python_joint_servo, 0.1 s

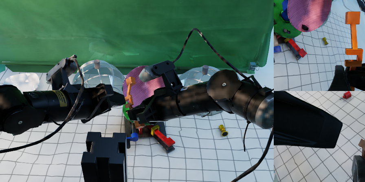R joints 34 76 -59 51 38 -44, 253 -3 250, 29 77 -57, 79 -53 -31, 4. L joints -48 61 -52 8 22 -61, 247 47 285, 63 -62 -46, -16 -69 70, 38. Camera -228 -36 718, 76 5 -64, 6 -100 0
right.servo_j([0.592, 1.325, -1.026, 0.890, 0.664, -0.772])
right.gripper.move(0.004)
left.servo_j([-0.839, 1.073, -0.901, 0.133, 0.381, -1.062])
left.gripper.move(0.038)

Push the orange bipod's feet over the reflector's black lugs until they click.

right.servo_j([0.592, 1.335, -1.025, 0.906, 0.643, -0.789])
right.gripper.move(0.000)
left.servo_j([-0.836, 1.073, -0.899, 0.130, 0.381, -1.054])
left.gripper.move(0.039)
